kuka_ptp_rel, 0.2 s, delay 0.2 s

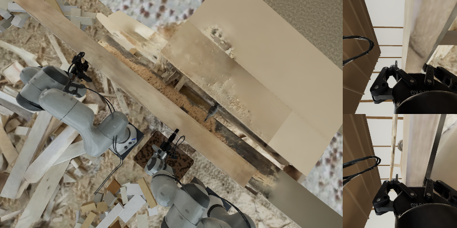R joints 88 49 3 -117 -93 90 77, 249 119 38, 100 6 -3, -3 0 -100, 76. L joints 89 53 0 -108 -109 97 72, 248 1009 39, 94 34 -2, -2 -1 -100, 76. Camera 196 127 1094, 11 9 -99, 63 -78 0

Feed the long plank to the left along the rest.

R: PTP_REL {A1 0.07, A2 -0.45, A3 -0.03, A4 -0.31, A5 -0.06, A6 0.10, A7 -0.37}
R: GRIP(74.9)
L: PTP_REL {A1 -0.01, A2 -0.29, A3 -0.03, A4 -0.10, A5 0.01, A6 0.14, A7 -0.16}
L: GRIP(75.5)
